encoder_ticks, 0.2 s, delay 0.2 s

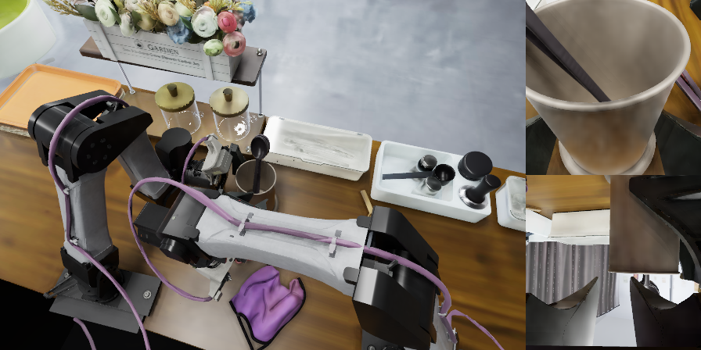R joints 81 121 102 -79 39 -80, 189 40 142, 61 -20 -77, 28 96 -3, 29. L joints -19 116 26 78 71 12, 253 59 52, 0 -100 -6, -100 0 -1, 84. Camera -74 -32 694, 51 11 -85, 22 -98 0
2973,3423,3204,1152,2496,1137,29,1835,3365,2339,2940,2855,2182,84

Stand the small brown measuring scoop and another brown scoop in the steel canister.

2894,3327,3178,1163,2309,1210,34,1836,3360,2340,2916,2856,2180,66
